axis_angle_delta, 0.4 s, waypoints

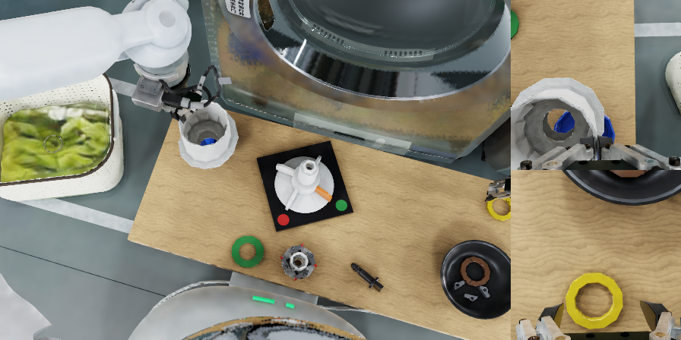R 535 -432 160, -1 0 -100, -1 100 0, 75. L 457 260 373, 0 1 -100, 3 100 1, 3. Camera 105 22 1264, 31 8 -95, 26 -97 0

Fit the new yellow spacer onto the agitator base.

right position: 0.4 -0.7 -1.3; rotation: -0.06 -0.32 0.95 0.9; gripper: 7.6
left position: 0.0 0.0 0.0; rotation: -0.69 0.10 -0.71 0.7; gripper: 0.0
